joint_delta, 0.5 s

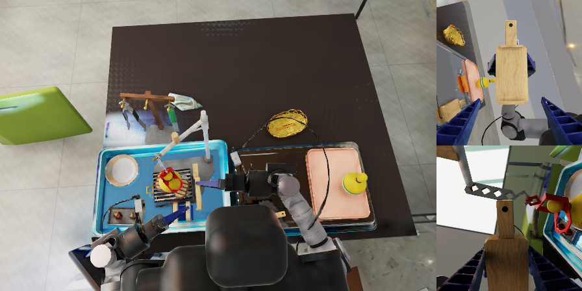R joints -16 -21 16 -112 -102 59 -81, 312 78 311, 15 99 3, 22 0 -97, 56. L joints 29 21 15 -124 125 70 103, 237 129 291, 50 -86 11, -22 0 98, 87. Camera 6 25 1356, 38 -2 -92, -7 -100 -1

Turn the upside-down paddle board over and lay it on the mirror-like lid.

R500500500500500500500459 L474502455478467453486499
